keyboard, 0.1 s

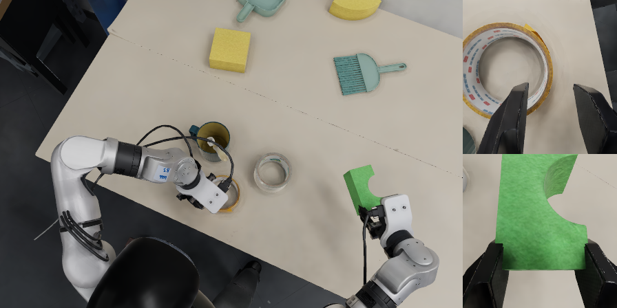R 304 800 109, -18 67 72, 97 1 24, 41. L -55 859 125, 30 91 -28, -65 -2 -76, 33. Camera 928, 0 96 27, 100 0 0

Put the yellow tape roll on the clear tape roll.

R> x41
